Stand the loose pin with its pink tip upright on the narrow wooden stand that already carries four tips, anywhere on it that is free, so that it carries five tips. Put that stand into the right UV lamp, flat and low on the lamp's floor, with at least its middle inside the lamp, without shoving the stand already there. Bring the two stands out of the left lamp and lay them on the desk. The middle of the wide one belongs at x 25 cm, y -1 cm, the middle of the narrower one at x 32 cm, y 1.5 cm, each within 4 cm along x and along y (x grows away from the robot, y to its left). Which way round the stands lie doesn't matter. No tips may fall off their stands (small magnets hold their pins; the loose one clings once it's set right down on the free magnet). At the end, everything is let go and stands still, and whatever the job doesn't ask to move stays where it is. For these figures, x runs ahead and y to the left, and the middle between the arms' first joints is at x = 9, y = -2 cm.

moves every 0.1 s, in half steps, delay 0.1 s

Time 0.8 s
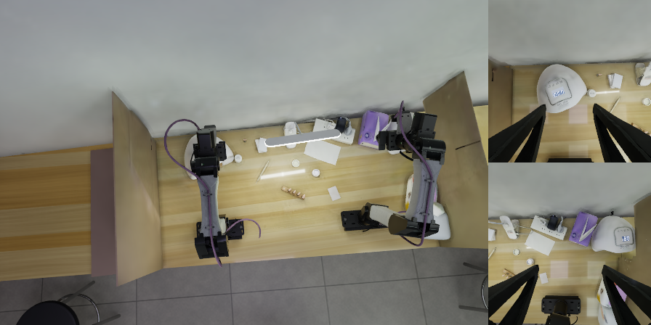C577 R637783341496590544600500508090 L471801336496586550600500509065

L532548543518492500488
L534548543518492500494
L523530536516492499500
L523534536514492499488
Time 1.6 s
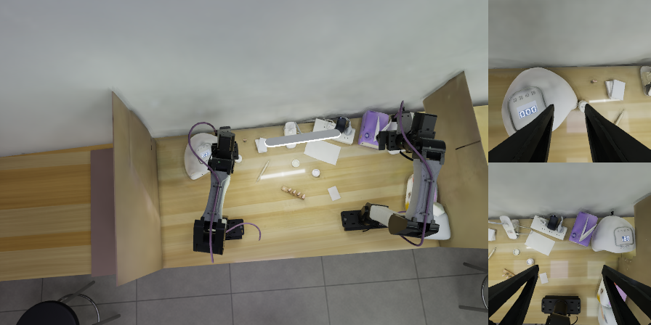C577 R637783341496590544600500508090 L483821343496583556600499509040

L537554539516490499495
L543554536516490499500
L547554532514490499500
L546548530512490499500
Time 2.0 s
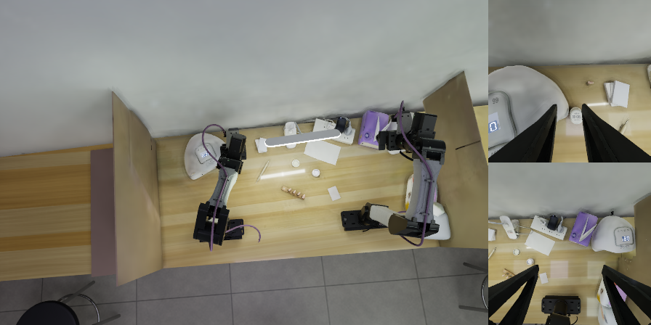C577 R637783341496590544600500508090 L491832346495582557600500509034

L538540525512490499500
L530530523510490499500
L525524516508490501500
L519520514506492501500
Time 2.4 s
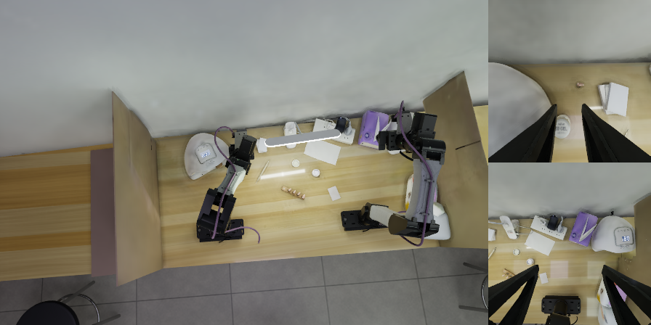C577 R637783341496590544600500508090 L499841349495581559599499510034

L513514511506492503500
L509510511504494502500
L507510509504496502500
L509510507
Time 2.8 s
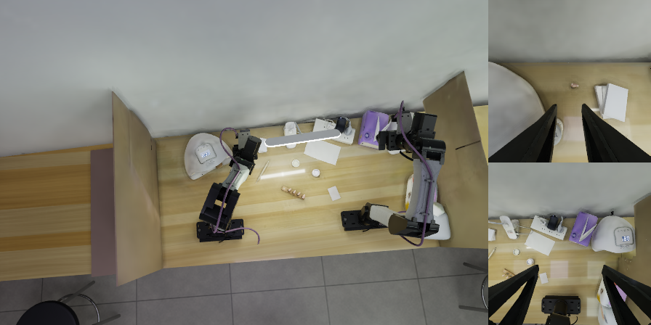C577 R637783341496590544600500508090 L501843349494580559599499511034

L509508509
L511510507502498502500
L507508507
L503504506
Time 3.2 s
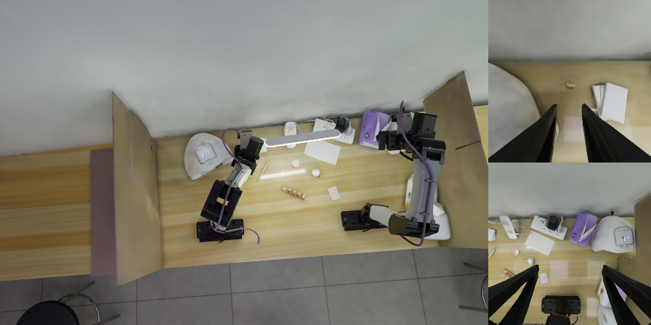C577 R637783341496590544600500508090 L503845349494580559599500510034

L501498508
L499496508
L499496508
L499496508
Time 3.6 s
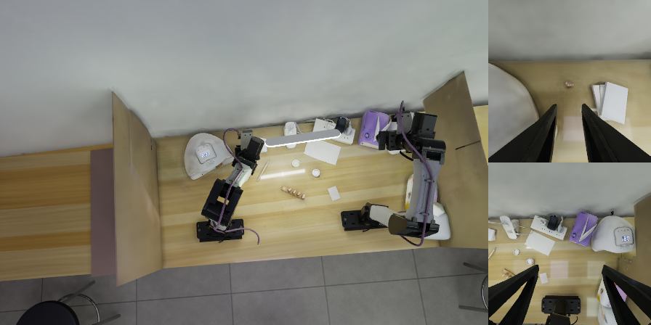C577 R637783341496590544600500508090 L503846349494580559599500510034

L499496506
L501494506
L502496504
L502498504
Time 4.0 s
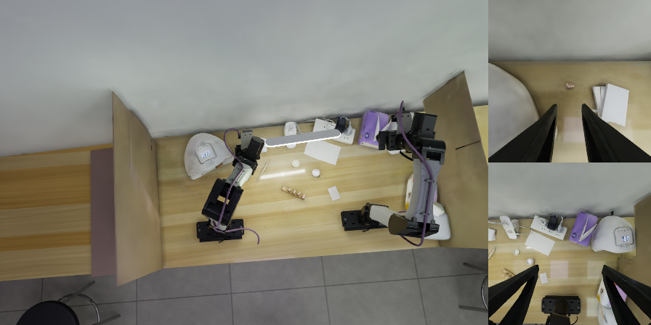C577 R637783341496590544600500508090 L503846350493580560599500512034

hold
hold
hold
hold
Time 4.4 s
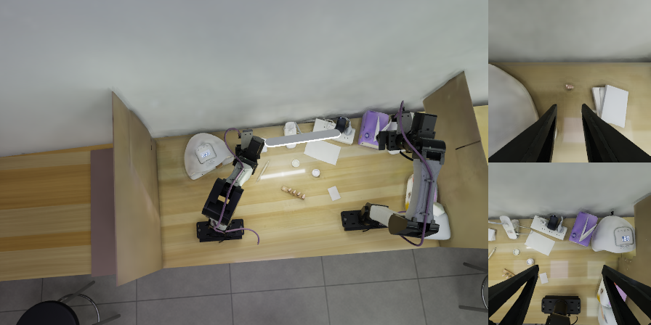C577 R637783341496590544600500508090 L504846350492580560599501512034

L500506520502502500500
L501512538504502498500
L503512538
L499514536
L497514530
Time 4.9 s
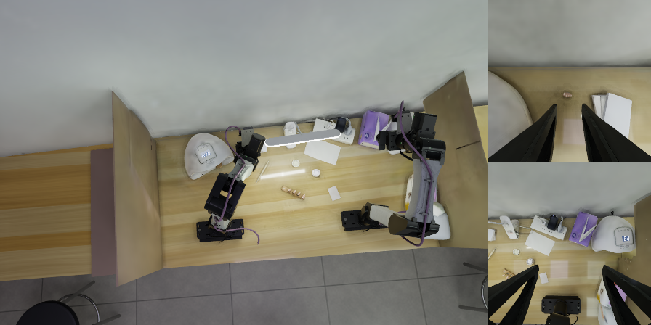C577 R637783341496590544600500508090 L504848355492579561599500513034

L498518528
L498520520
L501518516
L503514512500504498500
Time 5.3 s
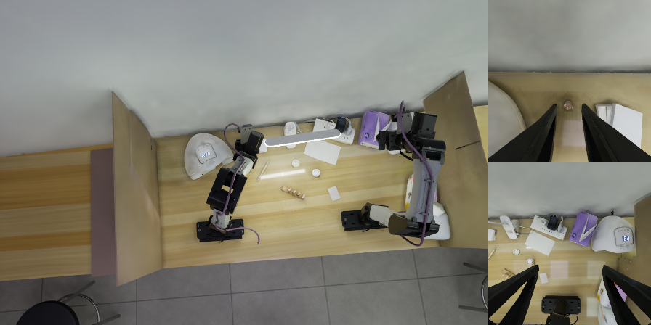C577 R637783341496590544600500508090 L503851358492579561599501513034

L501514508498504498500
L500514504
L498518500496504500500
L498518498
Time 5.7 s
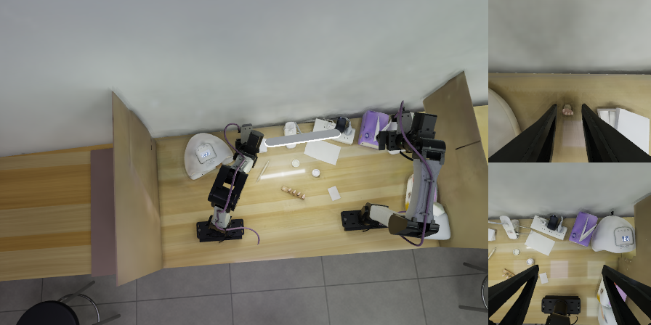C577 R637783341496590544600500508090 L503853359492579561599500513034

L500514496
L500508496
L500506498
L500506496
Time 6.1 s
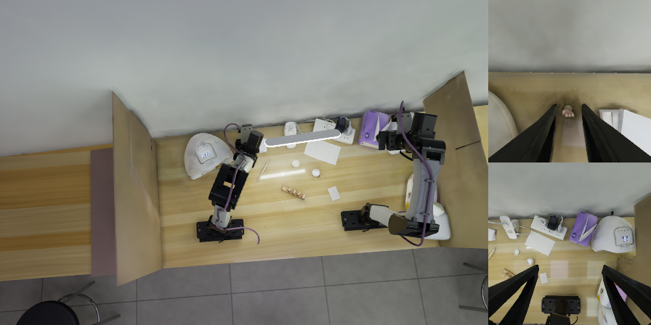C577 R637783341496590544600500508090 L503854359492579561599501513034

L500506496
L500506496
L498506496
L498506496
L498506496
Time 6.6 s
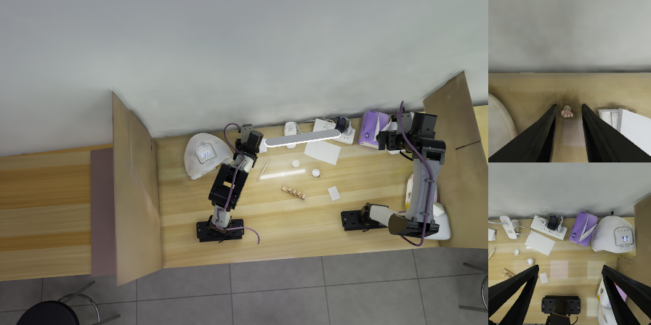C577 R637783341496590544600500508090 L503854359493579561599500511034

L498506496
L498504496
L498504496
L498504496
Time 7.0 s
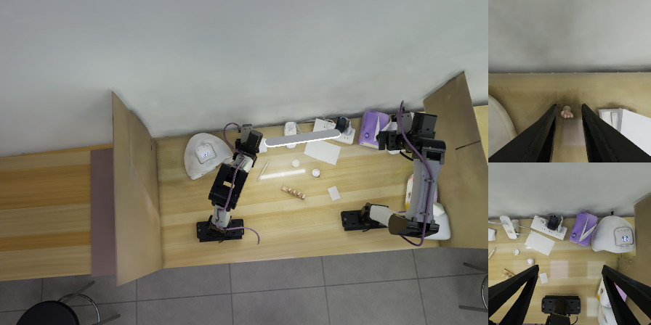C577 R637783341496590544600500508090 L503854359493579560599500511034

L498504496
L498502496
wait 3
L498498500
L496498500
L496498500500498500495
L496498500500498500495
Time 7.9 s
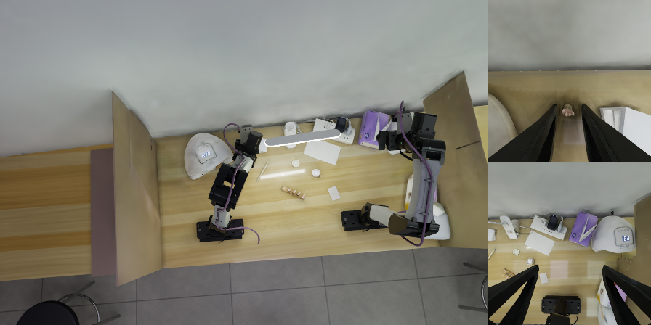C577 R637783341496590544600500508090 L503855359493580560599501511031

L498496500500498500492
L498496500500500500492
L496496500500500500492
L498496500500500500492
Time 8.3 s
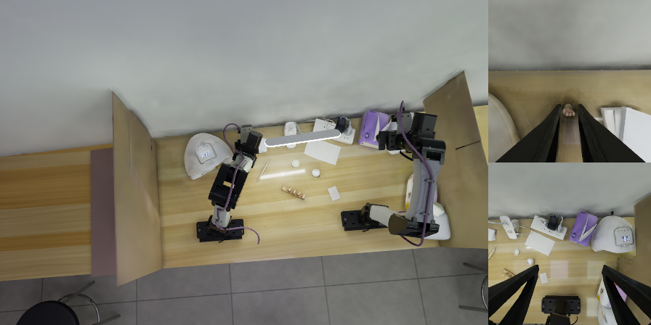C577 R637783341496590544600500508090 L503855359493580560599501511022

L498498500500500500492
L500498500500500500493
L500496500500500500494
L500496500500500500495
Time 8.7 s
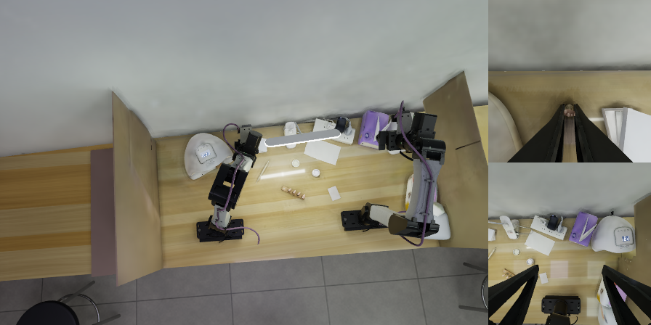C577 R637783341496590544600500508090 L502855359493580560599501511011

L500498500500500500495
L500496500500500500495
L500496500500500500495
L500496500500500500506
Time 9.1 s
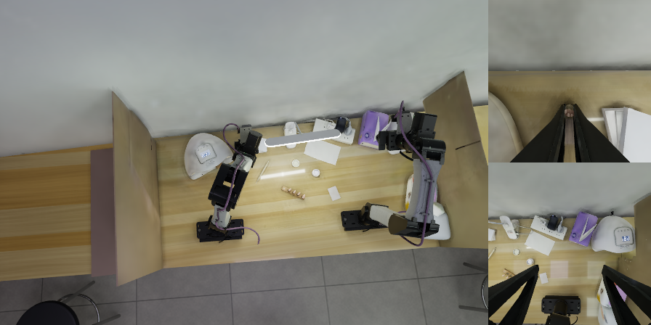C577 R637783341496590544600500508090 L502855359493580560599501511010

hold
hold
hold
L502498502
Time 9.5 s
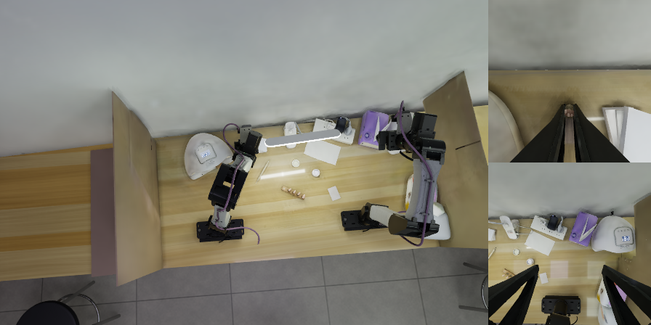C577 R637783341496590544600500508090 L502855358492580559599501511010

L502498504
L502498504
L502498504
L502498504
L502498504
L502498504
L502498504
L502498504
L506472503500504500500
L508448503500506500500
L519442486500522500500
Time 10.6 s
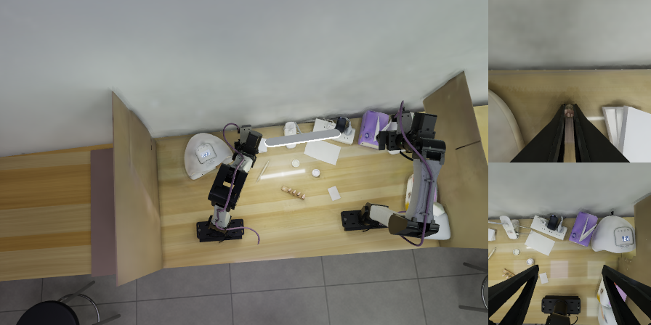C577 R637783341496590544600500508090 L502853359493580559599501511010

L531450468498536500500
L537472445496548502500
L538494429492554503500
L541506423490556505500
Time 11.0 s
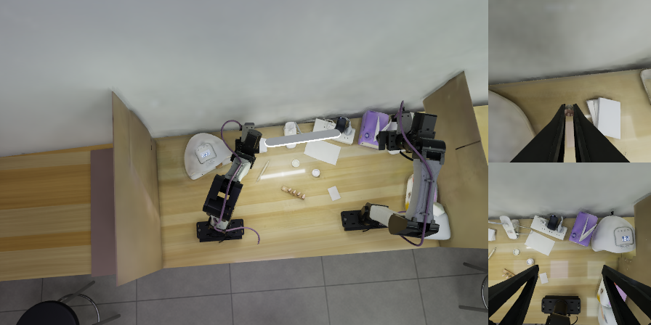C577 R637783341496590544600500508090 L506843355504578562600499494010

L546502428492558503500
L548502432494558501500
L548504430496560502500
L548506430496560502500
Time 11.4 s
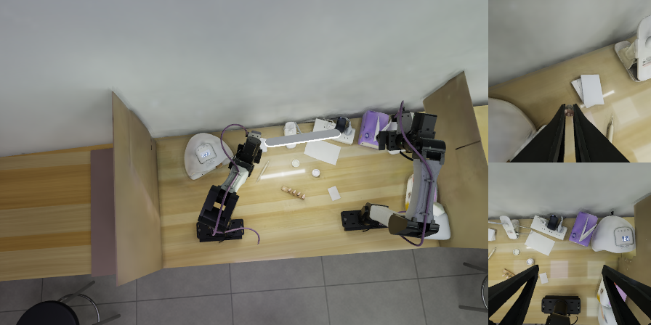C577 R637783341496590544600500508090 L511841347517579559596500472010

L548508428496560502500
L550510428496558502500
L550512428496558502500
L548514426496560502500
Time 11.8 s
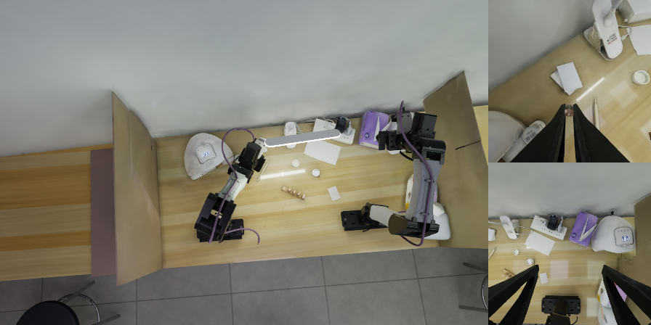C577 R637783341496590544600500508090 L517841339531579552585501448010

L546514426496560502500
L547514424496558500500
L549512424496558500500
L549514422496558500500
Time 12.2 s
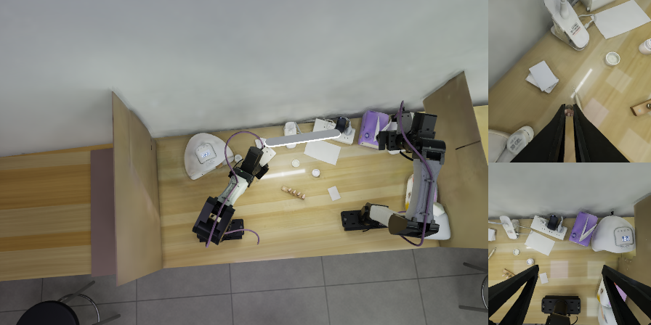C577 R637783341496590544600500508090 L524841331543580543569501428010

L547514424496558500500
L545514424496558500500
L545514424494558499500
L546512426496558498500
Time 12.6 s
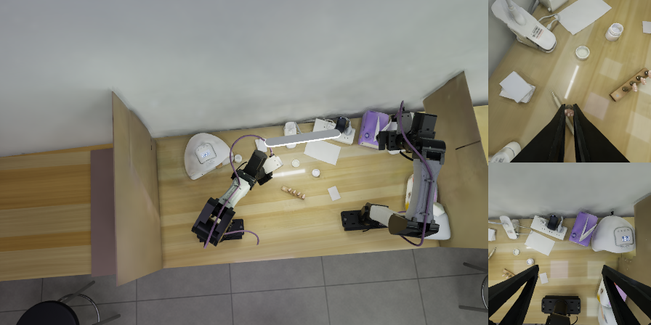C577 R637783341496590544600500508090 L531841322552580530548502412010

L548510428496558498500
L537508447496544498500
L532508451494540497500
L530508454494536497500
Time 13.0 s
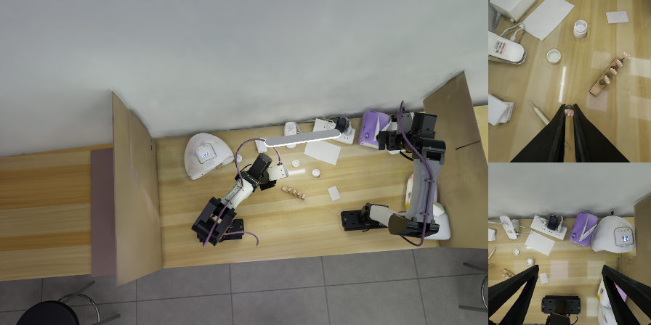C577 R637783341496590544600500508090 L536842314558579518526502403010

L532508455494534497500
L530510456494532499500
L525508462494526499500
L521508466494524499500
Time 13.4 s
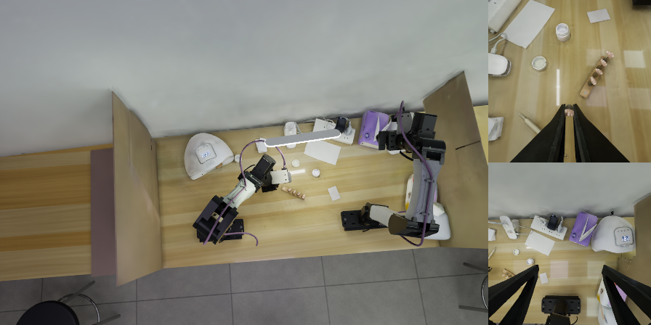C577 R637783341496590544600500508090 L541842309560580509511503401010

L519508469492520497500
L515512469492518499500
L513512469490516499500
L511512469492516499500
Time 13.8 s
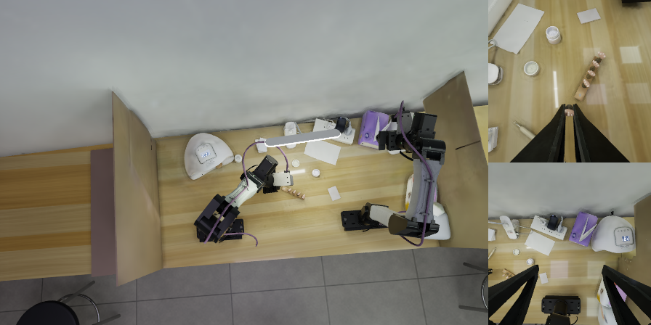C577 R637783341496590544600500508090 L542843307560580506506503400010

L508510473492512499500
L506510476492510499500
L506510480492508499500
L504510480492508499500
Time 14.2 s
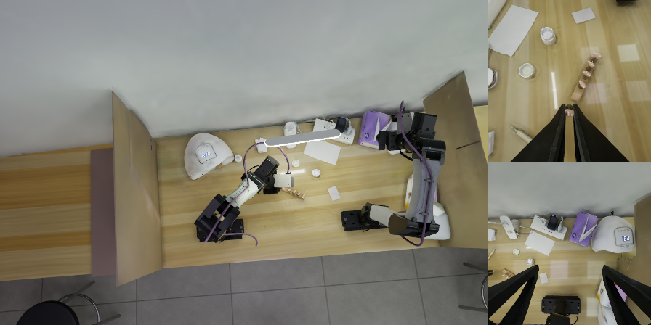C577 R637783341496590544600500508090 L543843306560580504503503400010

L504510480490508499500
L504510480490506499500
L503508484492506499500
L503502490
L503500494
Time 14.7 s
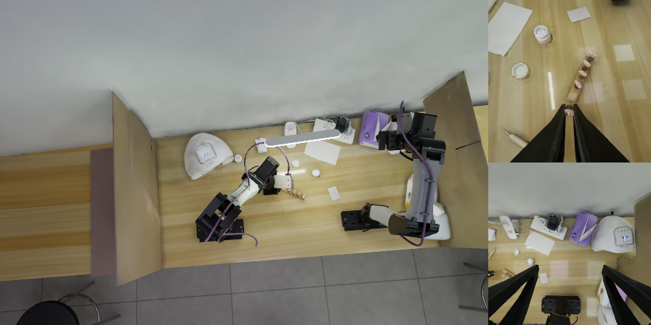C577 R637783341496590544600500508090 L543844304560580499500499400010

hold
hold
hold
hold
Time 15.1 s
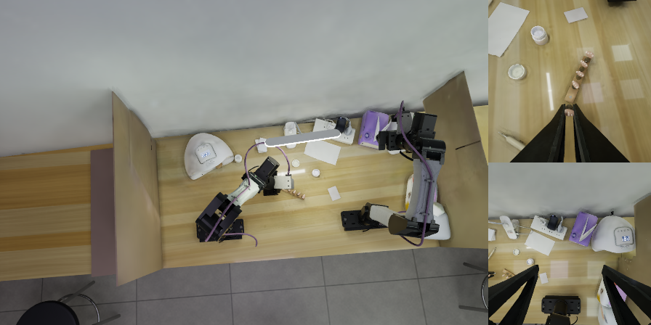C577 R637783341496590544600500508090 L543844304561579498499499400010

hold
L510514499
L516526497502498500500
L516528497
L512528501504494498500
L504528502504492500500
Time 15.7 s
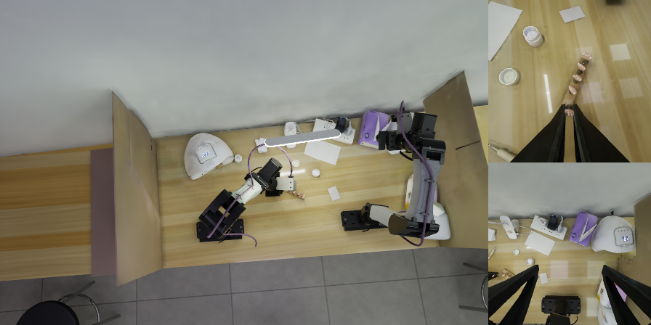C577 R637783341496590544600500508090 L546847302561579496497498400010

L502530500502494502500
L498522502502494502500
L496520504502494502500
L494522503502494502500
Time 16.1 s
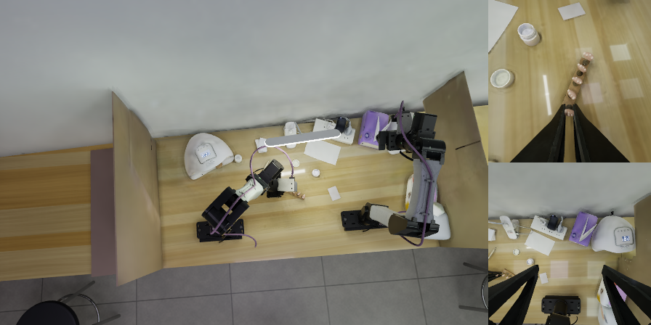C577 R637783341496590544600500508090 L547849302561579496497498400010

L492526501502494502500
L492526501502494504500
L494520505502494502500
L495514508502494502500
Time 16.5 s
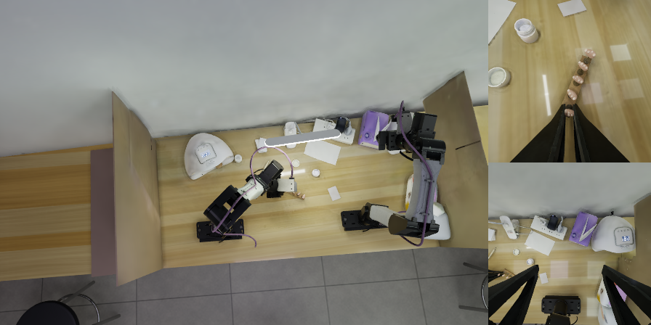C577 R637783341496590544600500508090 L547852302561579496497498400010

L493512507502494502500
L493510507502494502500
L493508507504494502500
L494508505502494502500
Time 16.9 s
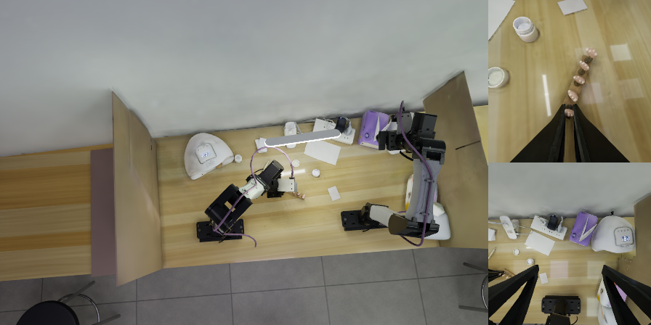C577 R637783341496590544600500508090 L548853302561579496497498400010

L494506505502494502500
L492508503
L492508501
L494504499
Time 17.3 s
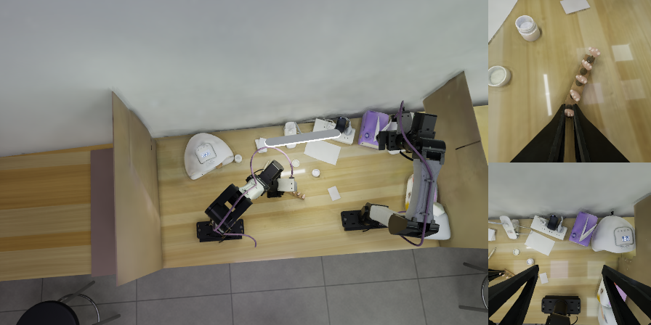C577 R637783341496590544600500508090 L548853302561579498498499400010

L496504500
L496504500
L496504500
L496504498
L496504498
L496504498
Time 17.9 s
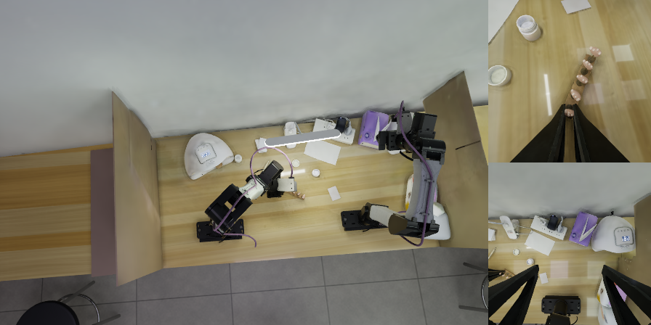C577 R637783341496590544600500508090 L547853303561579499499499400010

L496502498
L496502498
L496502498
L496502498
L496504500
L496506500
L496506500
L496508500
L494510499
L494512499
L494512499
L494512499
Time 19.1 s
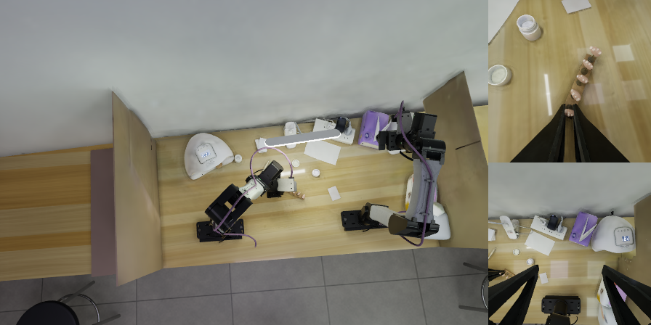C577 R637783341496590544600500508090 L547853303561579499499499400010

L494512499
L494512499
L492512497
L492510495
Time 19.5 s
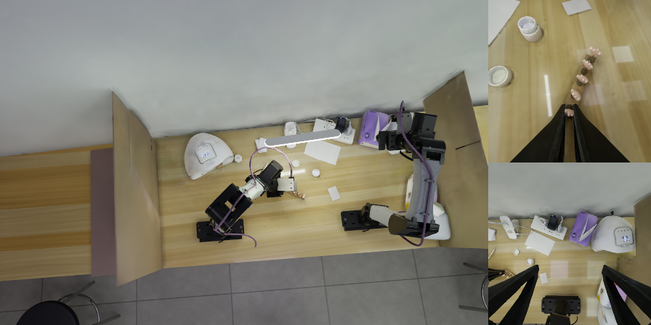C577 R637783341496590544600500508090 L548853303562578499499499400010

L492510495
L492510495
L492510495
L492510495
L492510495
L492510495
L492510495
L496500498500500504500
L502490500502500502500
L500490498500500504500
L498492498
L498492500
L498492500
